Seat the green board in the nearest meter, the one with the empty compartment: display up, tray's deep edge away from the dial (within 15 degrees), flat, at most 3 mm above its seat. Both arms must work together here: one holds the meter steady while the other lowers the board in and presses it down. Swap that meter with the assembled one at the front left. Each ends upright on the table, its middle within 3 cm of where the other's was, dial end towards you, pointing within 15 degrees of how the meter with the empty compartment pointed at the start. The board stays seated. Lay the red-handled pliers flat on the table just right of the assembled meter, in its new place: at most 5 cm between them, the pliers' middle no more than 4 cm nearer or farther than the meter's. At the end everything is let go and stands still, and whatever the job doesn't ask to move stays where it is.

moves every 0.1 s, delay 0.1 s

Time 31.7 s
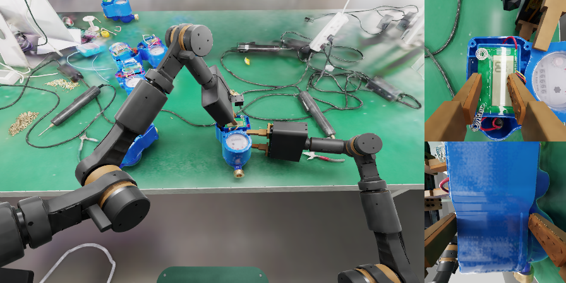C556 R526626340404516523516599495059e597635249 L515617351548588500504497400022e449583287 E500555

L499488501500500500507
L498487501501500500517
L497488501501500500514
L497488501500500500520
L497487501500500500514
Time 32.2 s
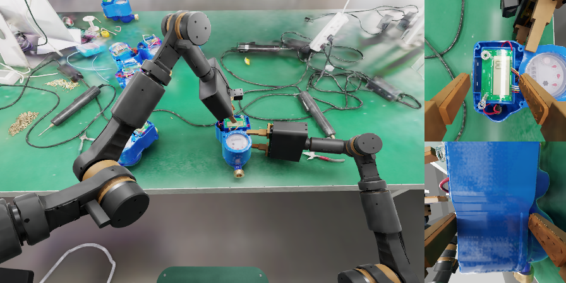C556 R526626340404516523516599495059e597635249 L514611351548588500504498400051e449580288 E500555

L496487501500500500521
L496488501500500500515
L498493501501500500507
L500498501
Le496500503
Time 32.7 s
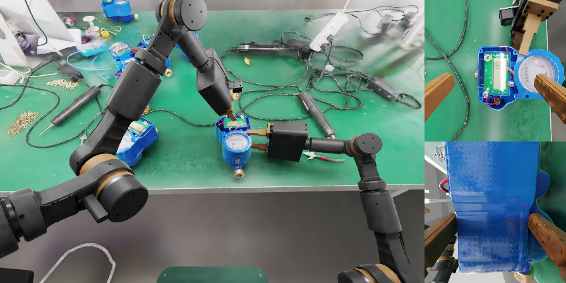C556 R526626340404516523516599495059e597635249 L514606351548588500503498400072e449578289 E500555

hold
hold
hold
hold
L497502501498499499500e496501502
L488506502492494495500e489506504
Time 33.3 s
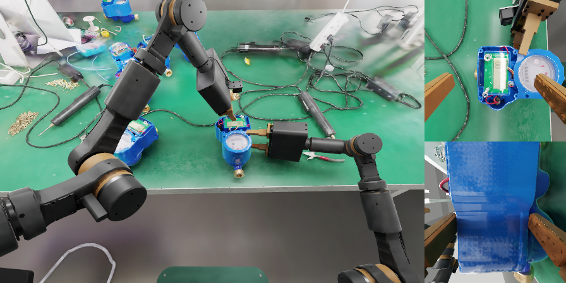C556 R526626340404516523516599495059e597635249 L513606351548588499504497400072e446580291 E500555

L474511505484488491500e480514506
L462513509478484487500e470519508
L450511513474480483500e462524508
L438505517472476479500e455528505
L426498520472474477500e450530502
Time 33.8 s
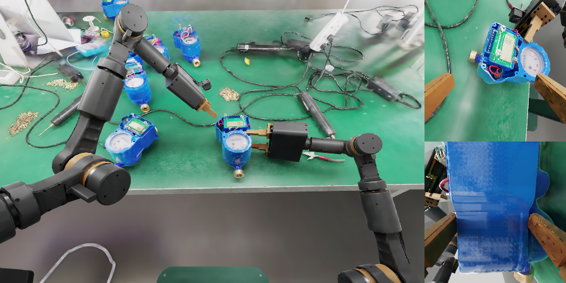C556 R526626340404516523516599495059e597635249 L492610356574565486527451417072e430588293 E500555

L414490522474474476500e447528500
L404482521477475474500e445526496
L396476518481476474500e446523493
L393472511485477476500e449519490
L396470503490480479500e453516488
